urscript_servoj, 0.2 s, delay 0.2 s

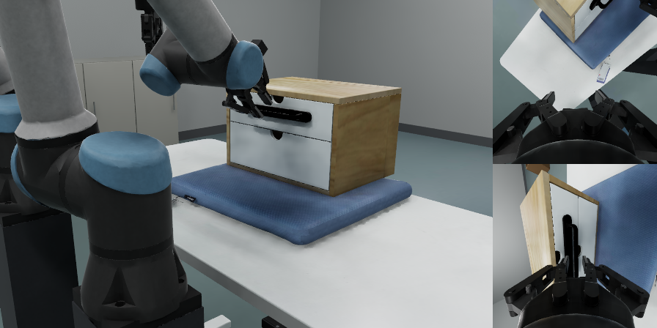R joints -167 -98 141 -177 -97 97, 430 -43 222, 70 4 -72, -72 -4 -70, 30. L joints -205 -116 115 -90 -90 17, 338 244 319, 2 0 -100, -66 -75 -1, 85. Camera -290 -840 396, 62 73 -28, 76 -65 0
servoj([-2.9091, -1.7130, 2.4672, -3.0889, -1.6989, 1.7007]) # right
rq_move(165) # right
servoj([-3.5696, -2.0256, 2.0100, -1.5712, -1.5641, 0.2892]) # left
rq_move(0) # left

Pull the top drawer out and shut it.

servoj([-2.9151, -1.6483, 2.4683, -3.1602, -1.6958, 1.6946]) # right
rq_move(175) # right
